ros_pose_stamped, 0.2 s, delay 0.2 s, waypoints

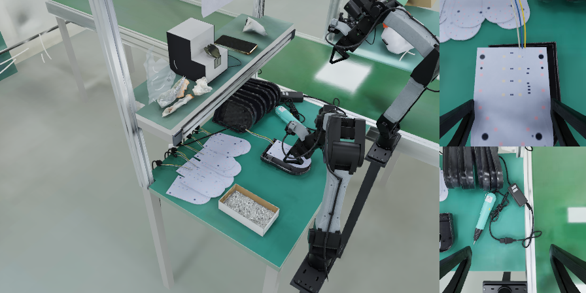R 281 -352 302, 46 3 -89, 1 -100 -2, 98. L 261 1 74, 61 10 -78, 6 -100 -7, 91. Camera -85 952 1059, 41 -59 -70, -82 -58 0
right_pose: {position: {x: 0.2809, y: -0.3516, z: 0.3023}, orientation: {x: -0.972, y: -0.003, z: -0.237, w: 0.012}}
right_gripper: {position: 0.0981}
left_pose: {position: {x: 0.2606, y: 0.0013, z: 0.0741}, orientation: {x: -0.944, y: -0.018, z: -0.326, w: 0.045}}
left_gripper: {position: 0.0911}

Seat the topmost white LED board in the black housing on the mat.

right_pose: {position: {x: 0.2808, y: -0.3515, z: 0.3024}, orientation: {x: -0.971, y: -0.004, z: -0.237, w: 0.013}}
right_gripper: {position: 0.0982}
left_pose: {position: {x: 0.2614, y: -0.0135, z: 0.0729}, orientation: {x: -0.934, y: -0.034, z: -0.354, w: 0.024}}
left_gripper: {position: 0.0787}
